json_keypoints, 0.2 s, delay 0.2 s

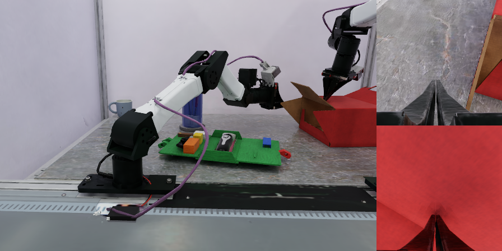R 416 -275 139, 18 9 -98, -75 -64 -20, 0. L 547 -168 90, 43 -90 -3, -90 -43 0, 0. Camera -551 157 300, 96 4 -26, 4 -100 0
{"right": {"points": [395.0, -286.1, 256.2, 423.6, -268.4, 140.6, 408.7, -281.1, 136.6]}, "left": {"points": [495.3, -60.3, 93.8, 538.4, -172.7, 89.9, 556.4, -164.0, 89.9]}}

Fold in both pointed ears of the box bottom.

{"right": {"points": [399.3, -297.4, 245.8, 428.1, -290.3, 129.0, 412.9, -303.0, 126.2]}, "left": {"points": [488.9, -65.0, 96.8, 530.7, -177.8, 92.6, 548.9, -169.3, 92.6]}}
